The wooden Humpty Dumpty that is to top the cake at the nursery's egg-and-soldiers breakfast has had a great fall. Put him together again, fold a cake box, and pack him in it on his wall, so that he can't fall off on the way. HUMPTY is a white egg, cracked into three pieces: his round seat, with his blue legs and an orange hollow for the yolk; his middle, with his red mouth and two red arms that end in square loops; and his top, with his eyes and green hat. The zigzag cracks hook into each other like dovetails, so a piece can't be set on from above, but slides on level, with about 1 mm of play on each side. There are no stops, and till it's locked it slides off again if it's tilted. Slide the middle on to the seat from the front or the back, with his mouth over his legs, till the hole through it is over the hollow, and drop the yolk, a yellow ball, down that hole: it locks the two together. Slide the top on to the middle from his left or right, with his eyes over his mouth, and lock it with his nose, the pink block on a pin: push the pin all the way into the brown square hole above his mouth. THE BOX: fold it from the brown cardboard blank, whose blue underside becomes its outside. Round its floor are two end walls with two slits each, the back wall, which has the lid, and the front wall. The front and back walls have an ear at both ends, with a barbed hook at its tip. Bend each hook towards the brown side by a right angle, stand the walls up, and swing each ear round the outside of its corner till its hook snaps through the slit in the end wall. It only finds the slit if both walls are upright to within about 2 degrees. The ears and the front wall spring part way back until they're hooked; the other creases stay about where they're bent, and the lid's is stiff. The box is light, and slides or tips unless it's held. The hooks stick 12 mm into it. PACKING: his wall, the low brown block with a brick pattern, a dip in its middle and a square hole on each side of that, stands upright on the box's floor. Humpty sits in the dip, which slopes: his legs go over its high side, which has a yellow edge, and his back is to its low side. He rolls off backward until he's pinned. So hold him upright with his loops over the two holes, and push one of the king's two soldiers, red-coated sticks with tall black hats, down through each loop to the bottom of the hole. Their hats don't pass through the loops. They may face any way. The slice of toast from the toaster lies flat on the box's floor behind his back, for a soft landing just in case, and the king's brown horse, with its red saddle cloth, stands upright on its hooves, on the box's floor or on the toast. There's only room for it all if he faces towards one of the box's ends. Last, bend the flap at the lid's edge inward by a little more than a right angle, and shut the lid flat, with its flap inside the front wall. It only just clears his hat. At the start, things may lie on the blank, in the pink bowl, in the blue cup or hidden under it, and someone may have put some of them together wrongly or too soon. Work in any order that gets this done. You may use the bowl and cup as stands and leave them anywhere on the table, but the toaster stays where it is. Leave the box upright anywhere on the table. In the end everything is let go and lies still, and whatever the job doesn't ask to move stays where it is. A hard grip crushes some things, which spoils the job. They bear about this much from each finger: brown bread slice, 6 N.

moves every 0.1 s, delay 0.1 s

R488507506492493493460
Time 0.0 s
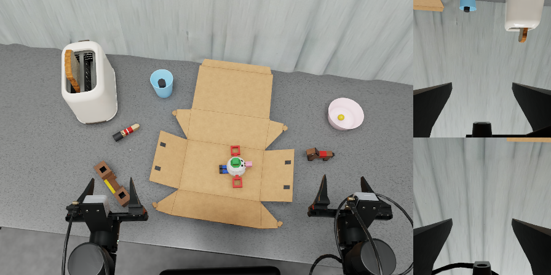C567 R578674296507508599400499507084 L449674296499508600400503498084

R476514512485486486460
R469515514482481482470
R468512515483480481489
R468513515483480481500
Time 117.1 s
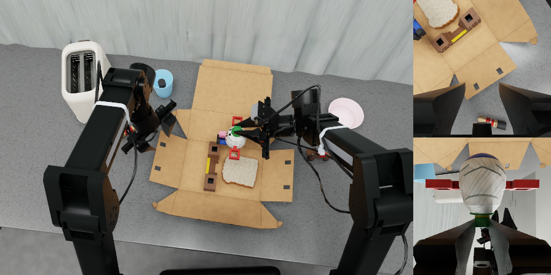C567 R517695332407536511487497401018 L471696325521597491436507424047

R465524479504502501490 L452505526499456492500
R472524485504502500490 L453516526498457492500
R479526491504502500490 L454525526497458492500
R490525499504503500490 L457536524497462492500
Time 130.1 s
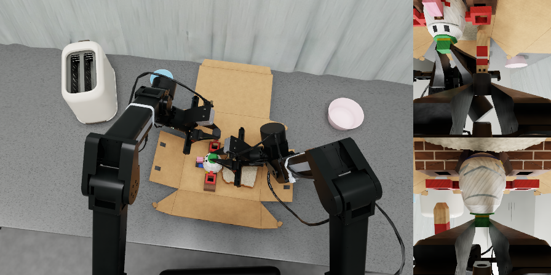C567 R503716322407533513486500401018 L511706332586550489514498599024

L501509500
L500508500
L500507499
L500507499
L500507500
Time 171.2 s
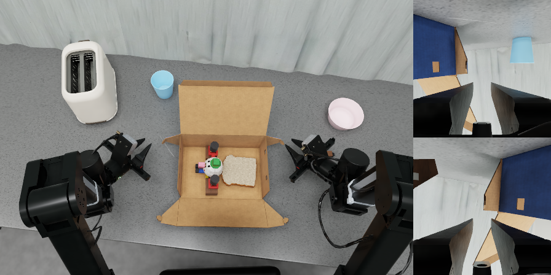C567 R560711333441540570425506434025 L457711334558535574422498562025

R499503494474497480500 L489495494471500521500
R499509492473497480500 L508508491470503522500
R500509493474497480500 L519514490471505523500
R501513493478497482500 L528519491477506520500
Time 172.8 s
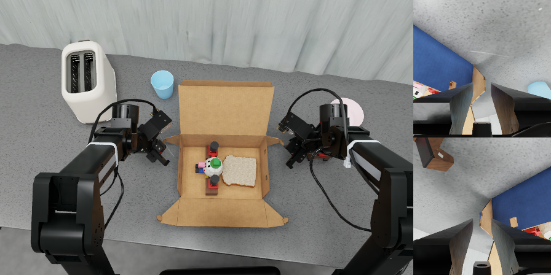C567 R560716332465588532432500426025 L469718331533588534429499570025

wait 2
R498505502 L502504502500501499500
R496509504500501499500 L504508504
R495509505 L504510505500502500500
R496504504 L503506504
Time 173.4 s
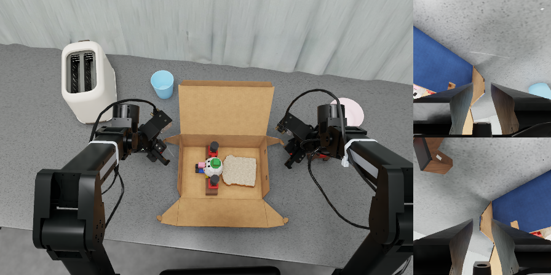C567 R559719333466589532432501426025 L469721332533588533429500571025

R498504504501502501500 L503504504
R497505505 L504505505501502500500
R496507504 L504507505
R496506504500502500500 L504507504
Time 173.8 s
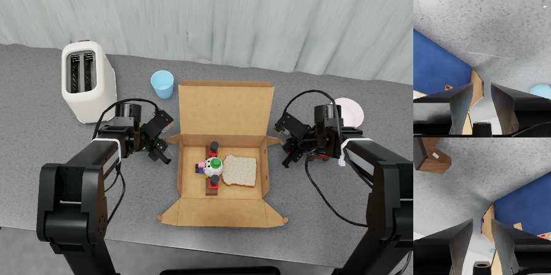C567 R558721334466588533432501427025 L470723334534588533430500571025

R496505504 L504505504501502499500
R498503503501501500475 L503503503501502499475
R498501502501501501475 L503501502501502500475
R499500501501501501488 L502500501501501500489
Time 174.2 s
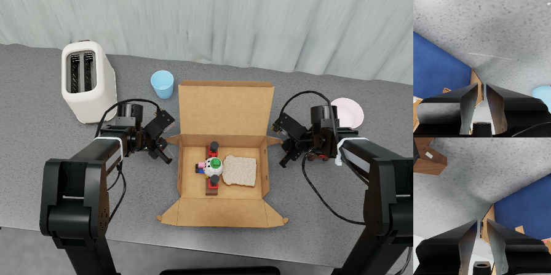C567 R558722335467588533431501428008 L470724334534588533430501572007

hold
hold
hold
hold
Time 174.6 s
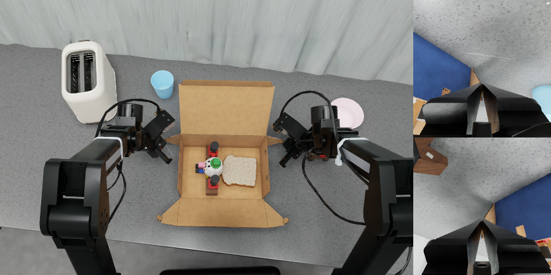C567 R558722335467588534430501429003 L470724334534588533431500572003

hold
hold
hold
hold
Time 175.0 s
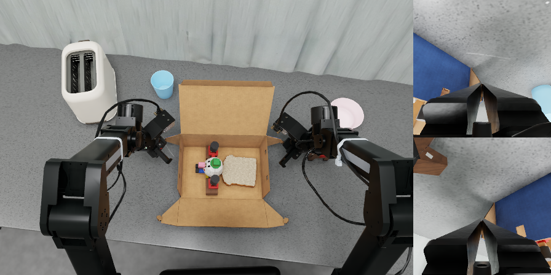C567 R558722335467588534430501429003 L470724335534588533431500572003

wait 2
R498500500500506500499 L502500499500494500498
R498500499500513500499 L502500499500488499498
R498500499500517500499 L502501498500483499498
R498500499500518500499 L502501499500482499498
R498500499500519500499 L502500499500482499498
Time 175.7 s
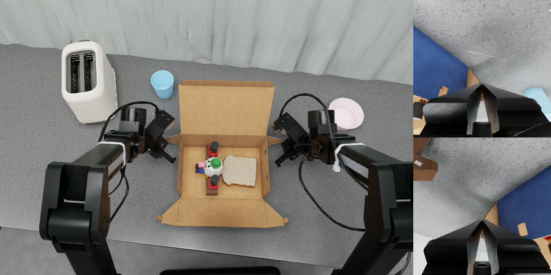C567 R557722335473588540418501443003 L471724335528587540419499559003

R498500499500519500499 L502501499500482499498
R498500499500519500499 L502501499500482499498
R498500499501519501499 L501501499500481499498
R499500499501519501499 L501501499500481499498
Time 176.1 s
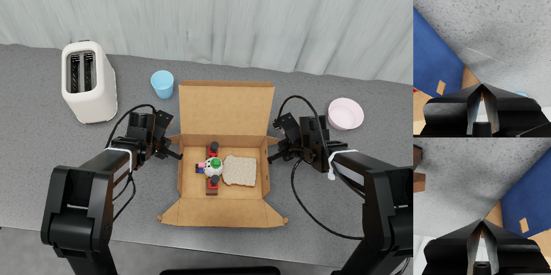C567 R557722334483587546407501464003 L471724335518587546408499539003

R499500500500519500499 L501501499500481499498
R499500499500519500499 L501501499500482499498
R499500499500519500499 L501501499500482499498
R499500499500519500499 L501501499500481499498
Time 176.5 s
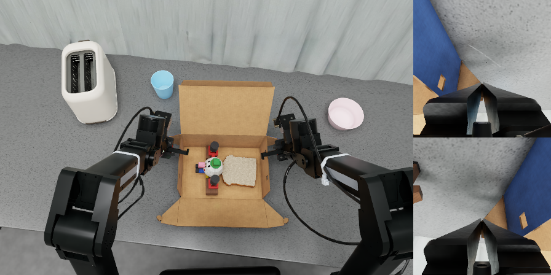C567 R557722334494587549401501486003 L472724335508587549402499518003

R499501499500519501499 L500501499500481499498
R500501499500519501499 L500501499500481498498
R499500499500520501499 L500501499500481498498
R500500499500518501499 L499501499500483499498
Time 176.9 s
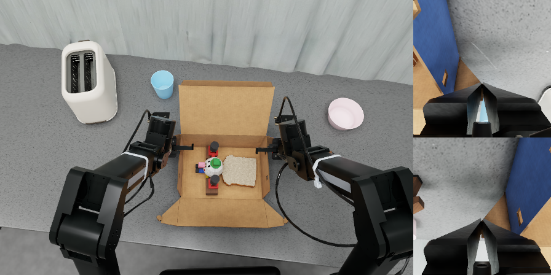C567 R556722334503586551400500506003 L472724335499586551400500499003

R500501498500516501499 L499501499500484499498
R500500499499512501499 L499501499499488499498
R501500499499510500499 L498501499499490499498
R501501498499506500499 L498501499499494499498
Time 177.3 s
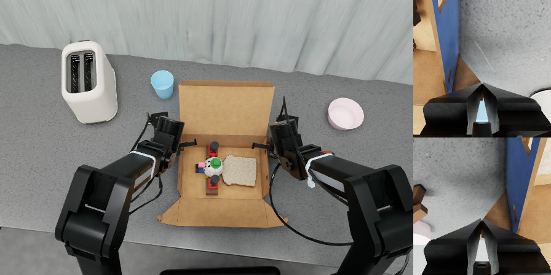C567 R556722334511586550403500523003 L473724336491586550402500483003

R501500498499504500499 L498501499499496499498
R502500499 L498501499
R502500499 L498501499
R502501499 L498501499
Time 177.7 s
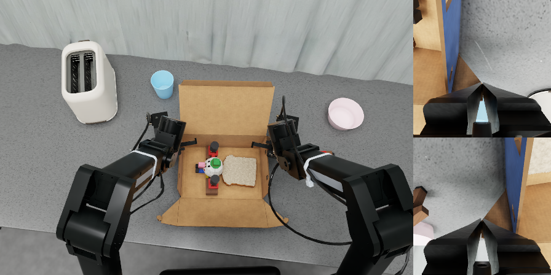C567 R556722334512586550403500525003 L473724336490586550402500481003

R502501499 L498501499
L498501499
R501500499 L498501499
R501500499 L498501499
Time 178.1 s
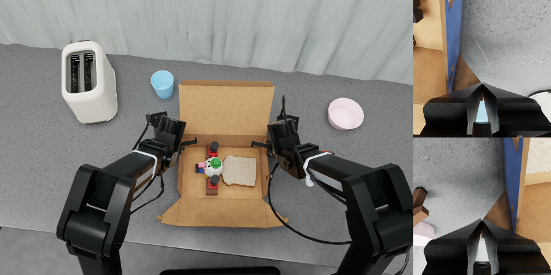C567 R556722334512586549403499525003 L473724336490586550402501480003

R502501499 L498501499
L498501499
L498501499
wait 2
R501500499500500500514 L499501500500500500514
R501500499500500500513 L499501499500500501512
R501500500500500499509 L498500500501500502508
